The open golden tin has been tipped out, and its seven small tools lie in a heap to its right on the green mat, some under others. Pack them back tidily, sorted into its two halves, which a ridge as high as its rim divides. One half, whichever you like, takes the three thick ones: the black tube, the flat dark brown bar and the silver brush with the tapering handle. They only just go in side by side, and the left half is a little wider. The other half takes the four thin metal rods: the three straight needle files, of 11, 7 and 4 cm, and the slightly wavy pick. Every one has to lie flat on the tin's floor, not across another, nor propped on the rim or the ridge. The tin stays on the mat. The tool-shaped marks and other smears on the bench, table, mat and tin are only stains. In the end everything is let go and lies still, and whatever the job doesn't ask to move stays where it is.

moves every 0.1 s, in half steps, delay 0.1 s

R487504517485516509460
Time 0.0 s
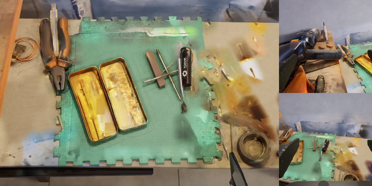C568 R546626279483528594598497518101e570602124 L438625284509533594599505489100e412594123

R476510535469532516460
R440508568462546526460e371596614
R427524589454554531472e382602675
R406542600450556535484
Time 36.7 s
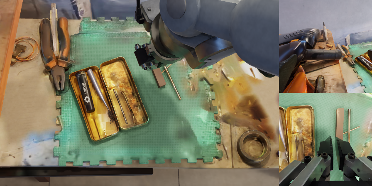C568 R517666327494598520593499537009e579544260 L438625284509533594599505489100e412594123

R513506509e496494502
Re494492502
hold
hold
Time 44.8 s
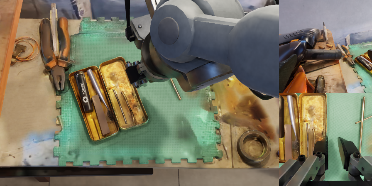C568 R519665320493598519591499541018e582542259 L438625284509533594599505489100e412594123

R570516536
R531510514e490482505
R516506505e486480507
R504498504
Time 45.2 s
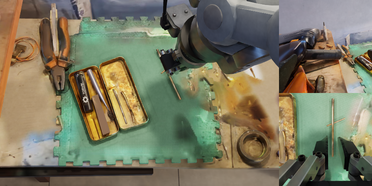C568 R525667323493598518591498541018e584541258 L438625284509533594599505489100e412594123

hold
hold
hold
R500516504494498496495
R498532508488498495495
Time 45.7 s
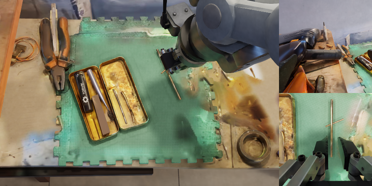C568 R525667323494598517591498541017e581541259 L438625284509533594599505489100e412594123

R499538510492500494500
R507538512e459508510
R506530506e467498510
R508522506
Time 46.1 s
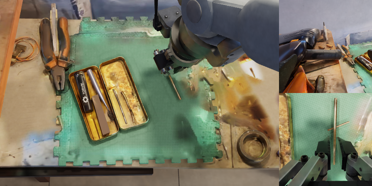C568 R524675324496599513591498542014e574544261 L438625284509533594599505489100e412594123

R506512508
R502510502
R500506500e488494503
Re490492503
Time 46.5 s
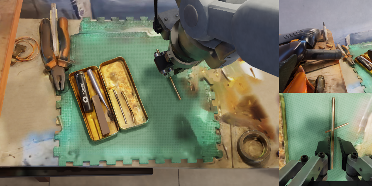C568 R524676325496599513591498541014e571545262 L438625284509533594599505489100e412594123

hold
hold
hold
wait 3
R500500500500500500486
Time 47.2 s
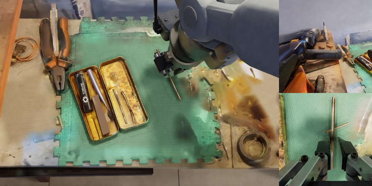C568 R524676325496599513591498541011e570544262 L438625284509533594599505489100e412594123

R500500500500500500486
R500500500500500500493
hold
hold
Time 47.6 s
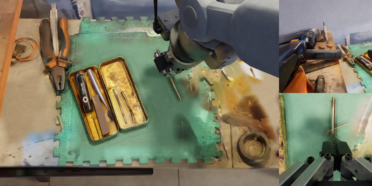C568 R524676325496599513591498541004e571543262 L438625284509533594599505489100e412594123

hold
R500482500
R500464500
R477460489
R451466479498502500497
R416480463496502500497e462484508
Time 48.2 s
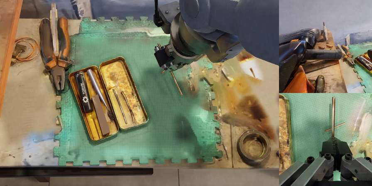C568 R521670324497599513592497540004e570540263 L438625284509533594599505489100e412594123

R399490458496502500497e448494509
R420504465496502500497
R446510475
R477508489
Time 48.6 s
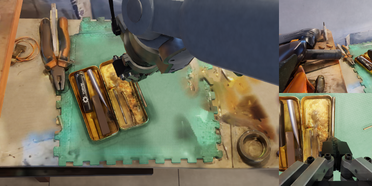C568 R505669317497599511592498538004e563539264 L438625284509533594599505489100e412594123

R490502497
hold
hold
hold
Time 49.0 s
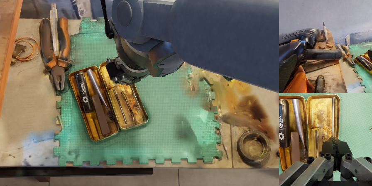C568 R505670317497599511592498538004e562540264 L438625284509533594599505489100e412594123

hold
R498510498498498500497
R496518498498494500497
R496526498
R502530498
R504524498
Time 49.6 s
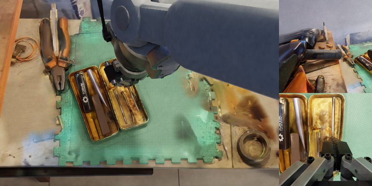C568 R504674317497599510591499541004e560542264 L438625284509533594599505489100e412594123

R502516500
R500508500
R500504500
hold
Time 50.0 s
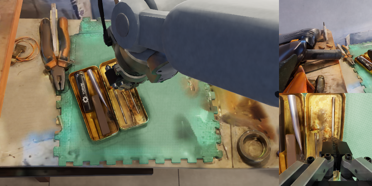C568 R504676317497599510591499540004e559544264 L438625284509533594599505489100e412594123

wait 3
R500502498500500498514
R500500500500500498506
hold
hold
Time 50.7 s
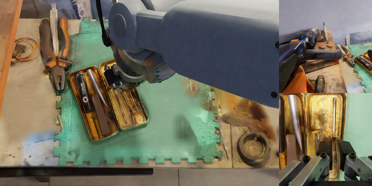C568 R504676317498599510591498541009e559544264 L438625284509533594599505489100e412594123

hold
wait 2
R502478500
R502454500
R513452509500528502500
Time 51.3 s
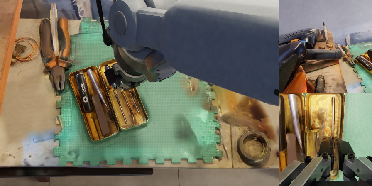C568 R505672317498600510592498540008e561543264 L438625284509533594599505489100e412594123

R521462517500554502500
R544478527500576500500e551538489
R554482539502588500500e557560485
R552494535500596504500
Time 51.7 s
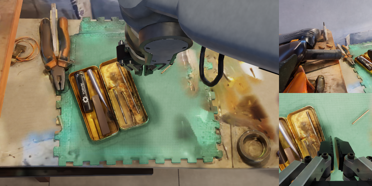C568 R514666325506599510598496481008e568548262 L438625284509533594599505489100e412594123

R546498533502596504500
R529506522500584506500e509580479
R521510515500572504500
R506506508500540504500
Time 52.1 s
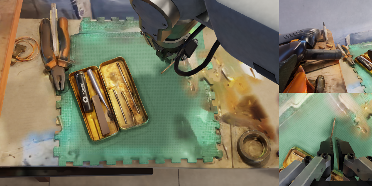C568 R520667330510599507576497435008e571559259 L438625284509533594599505489100e412594123

R496502502500510502500e498514496
hold
hold
hold
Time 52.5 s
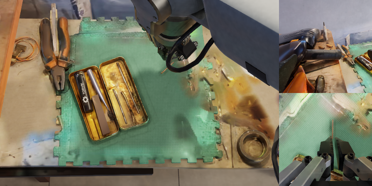C568 R520667331509599507573498431008e570562258 L438625284509533594599505489100e412594123

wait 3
R506514502500500500505
R508530504500502500505
R506538502
R500538500e485548485
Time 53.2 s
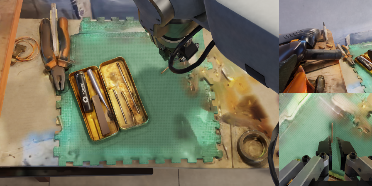C568 R521672332510599507572498431012e569566257 L438625284509533594599505489100e412594123

R502530500e489550483
R492526494
R494514500
R494508502
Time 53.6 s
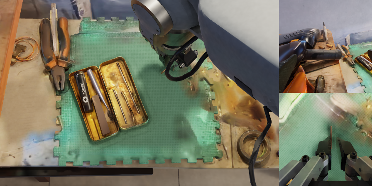C568 R521676331509599507572498431013e567571255 L438625284509533594599505489100e412594123

R496504500e497522490
R496502500e497522490
R490502495
R492500496
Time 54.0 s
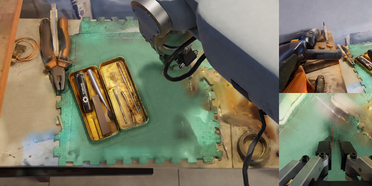C568 R522677332509599507572498431013e567573254 L438625284509533594599505489100e412594123

R496500498
R496500498
R496500498
R496500498
R496500498
R496500498
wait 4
R500502500500500500488
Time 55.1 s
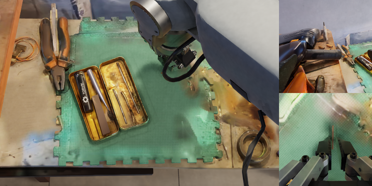C568 R521677331509599507572498431010e567573254 L438625284509533594599505489100e412594123

R500502500500500500488
R500502500500500500493
R500500502
hold
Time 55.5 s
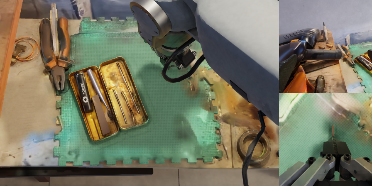C568 R521677331509599507572498431002e567573254 L438625284509533594599505489100e412594123

hold
R500480502
R500460502
R480452501502472502499
R460458496502444502499e522494499
R431474484504422500499e506498500
